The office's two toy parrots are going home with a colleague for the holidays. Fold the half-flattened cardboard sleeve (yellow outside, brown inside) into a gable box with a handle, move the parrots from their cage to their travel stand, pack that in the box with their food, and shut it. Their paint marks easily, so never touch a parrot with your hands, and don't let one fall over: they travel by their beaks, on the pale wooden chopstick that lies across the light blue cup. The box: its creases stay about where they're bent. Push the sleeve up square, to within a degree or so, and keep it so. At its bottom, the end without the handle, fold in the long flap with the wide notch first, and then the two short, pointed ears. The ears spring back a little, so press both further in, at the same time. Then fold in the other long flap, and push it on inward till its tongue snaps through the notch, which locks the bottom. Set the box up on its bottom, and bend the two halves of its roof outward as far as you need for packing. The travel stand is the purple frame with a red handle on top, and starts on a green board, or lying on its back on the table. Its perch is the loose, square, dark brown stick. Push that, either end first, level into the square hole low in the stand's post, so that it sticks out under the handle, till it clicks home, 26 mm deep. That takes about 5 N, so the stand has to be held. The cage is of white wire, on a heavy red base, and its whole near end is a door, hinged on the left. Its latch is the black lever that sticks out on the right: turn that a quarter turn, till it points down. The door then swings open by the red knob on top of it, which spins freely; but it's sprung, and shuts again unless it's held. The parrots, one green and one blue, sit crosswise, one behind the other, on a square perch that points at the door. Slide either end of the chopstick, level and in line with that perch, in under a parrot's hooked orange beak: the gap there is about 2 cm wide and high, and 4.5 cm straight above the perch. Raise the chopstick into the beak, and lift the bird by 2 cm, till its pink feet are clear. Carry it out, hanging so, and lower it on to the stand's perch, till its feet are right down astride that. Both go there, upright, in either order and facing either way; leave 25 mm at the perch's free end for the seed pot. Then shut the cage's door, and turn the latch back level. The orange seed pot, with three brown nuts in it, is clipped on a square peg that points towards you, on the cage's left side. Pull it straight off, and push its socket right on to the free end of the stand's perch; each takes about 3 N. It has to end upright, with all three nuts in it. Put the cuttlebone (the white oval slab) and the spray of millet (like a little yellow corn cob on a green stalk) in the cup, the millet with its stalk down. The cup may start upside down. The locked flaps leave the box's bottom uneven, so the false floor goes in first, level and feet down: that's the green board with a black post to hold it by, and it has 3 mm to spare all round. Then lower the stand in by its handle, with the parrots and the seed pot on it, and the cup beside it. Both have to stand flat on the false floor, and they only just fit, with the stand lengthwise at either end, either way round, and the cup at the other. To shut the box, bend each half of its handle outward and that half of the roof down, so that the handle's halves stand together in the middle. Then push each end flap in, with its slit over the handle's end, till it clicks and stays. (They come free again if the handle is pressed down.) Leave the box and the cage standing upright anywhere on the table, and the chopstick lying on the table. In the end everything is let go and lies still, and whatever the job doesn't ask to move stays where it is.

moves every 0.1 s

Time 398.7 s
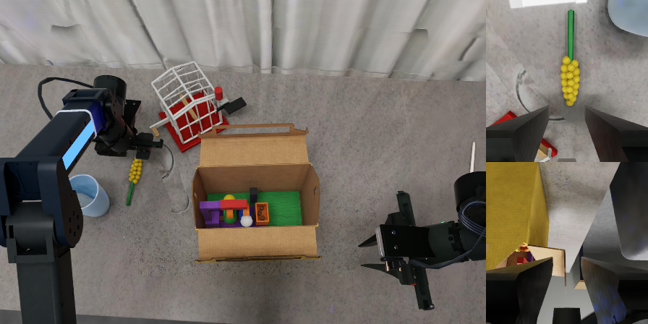C567 R545660274430571498504500400029 L430707340502600507401501511043

L499503502
L499503502
L500503502
L499503502
L499504502
L500503502
L500503502
L499503502
L499503502
L499503502
L499503502
L500503502
L500503502
L500503501
L499502501
L499502501
L500502500
L500502501
L500502500
L499502500
L499502500
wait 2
L499510501
L500516501
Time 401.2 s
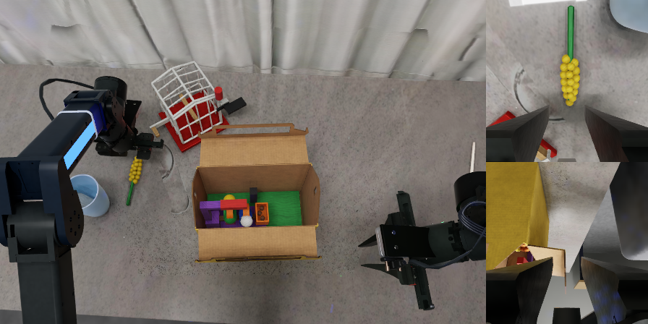C567 R545660274430571498504500400029 L430708341502600508401501511043

L500518500
L500514501500499500500
L499509501
L500508501
L500507501
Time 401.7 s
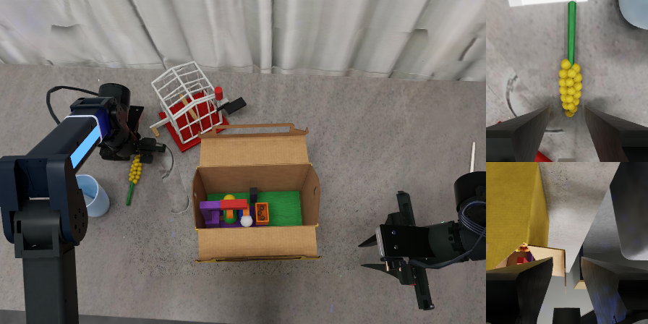C567 R545660274430571498504500400029 L430715341502600507401501510043

L500509501
L500509501
L500508501
L500504501
L500502501
